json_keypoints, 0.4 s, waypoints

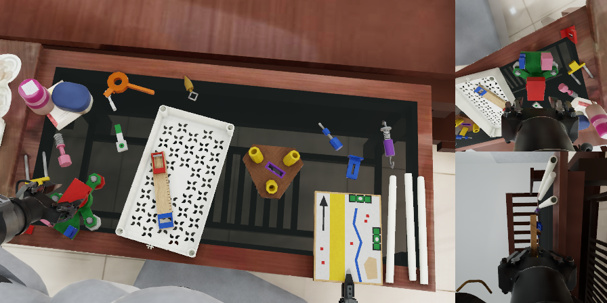R 290 -216 51, 93 37 0, 0 0 -100, 12. L 179 400 120, 50 -6 -87, 10 99 -1, 60. Camera 120 -5 1193, 26 12 -96, 43 -90 0
{"right": {"points": [178.5, -260.5, 51.5, 289.8, -215.7, 67.3, 289.7, -215.7, 35.3]}, "left": {"points": [119.1, 407.5, 224.3, 182.9, 439.7, 119.9, 174.6, 360.0, 121.0]}}

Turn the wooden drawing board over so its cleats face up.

{"right": {"points": [179.2, -260.8, 56.2, 290.4, -215.8, 66.3, 290.5, -215.9, 46.3]}, "left": {"points": [118.9, 407.5, 224.2, 182.8, 439.9, 119.9, 174.4, 359.9, 120.9]}}
